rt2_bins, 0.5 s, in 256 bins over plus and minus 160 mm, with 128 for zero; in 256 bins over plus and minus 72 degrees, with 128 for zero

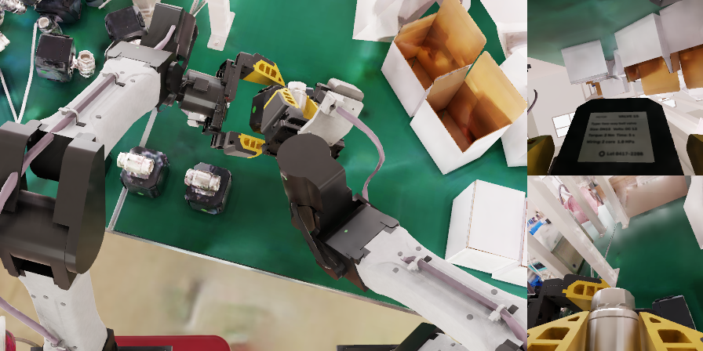R 348 -56 219, 97 7 -24, -5 -88 -47, 29. L 359 -22 159, -11 -93 -36, 95 -20 23, 86. Camera -11 4 864, 36 -2 -93, -1 -100 2

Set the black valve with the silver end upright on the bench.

0 116 131 117 120 132 136 222 131 203 164 137 113 125 1
